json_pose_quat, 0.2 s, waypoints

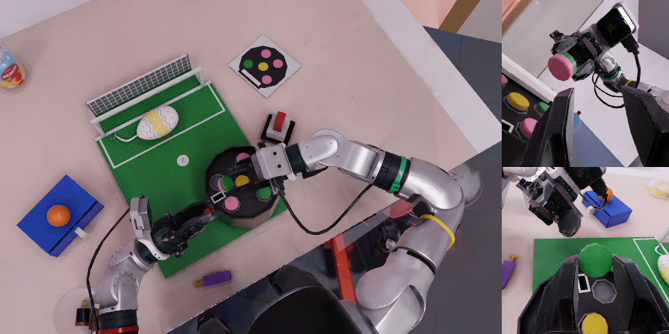R 299 -51 177, 26 91 -32, 96 -21 20, 26. L 279 14 172, -1 -94 34, -69 25 67, 36. Camera 93 36 915, 27 -17 -95, -52 -85 0
{"right": {"position": [0.299, -0.051, 0.177], "rotation": [0.301, -0.594, -0.553, -0.501], "gripper": 0.026}, "left": {"position": [0.279, 0.014, 0.172], "rotation": [0.760, 0.531, -0.219, 0.304], "gripper": 0.036}}

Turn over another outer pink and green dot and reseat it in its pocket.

{"right": {"position": [0.293, -0.053, 0.196], "rotation": [0.329, -0.518, -0.528, -0.588], "gripper": 0.000}, "left": {"gripper": 0.037}}
